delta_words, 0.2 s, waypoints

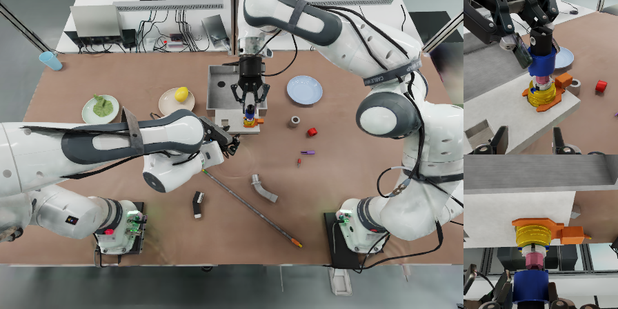R 61 603 396, 0 61 -79, 100 1 1, 34. L -3 646 327, 53 53 66, 78 0 -63, 42. Camera 937, -1 94 35, 100 1 0

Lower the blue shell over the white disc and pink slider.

R right 2 down 1 tipaway 0 close 34 L close 1
